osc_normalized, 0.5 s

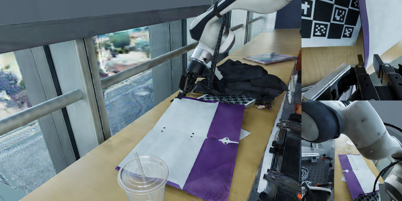R 747 -156 36, 22 59 -78, -6 81 59, 22. Camera 326 580 405, 58 -71 -41, -80 -60 -8

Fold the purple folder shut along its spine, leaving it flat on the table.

[0.035, 0.007, 0.489, -0.002, 0.040, -0.008, 1.00]
